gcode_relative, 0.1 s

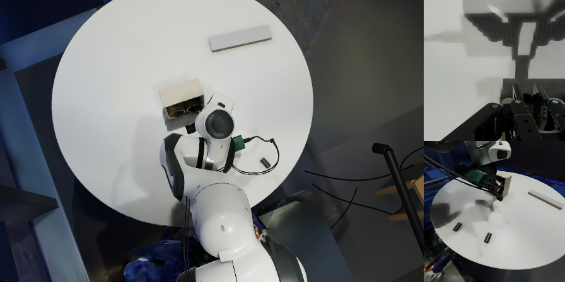R 547 -99 63, 34 0 -94, 5 100 1, 18. Camera 203 19 1212, 23 -10 -97, -38 -92 0

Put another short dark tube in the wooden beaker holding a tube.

G91 G1 X-0.3 Y0.1 Z0.3 A0.0 B0.0 C0.0 S0.2
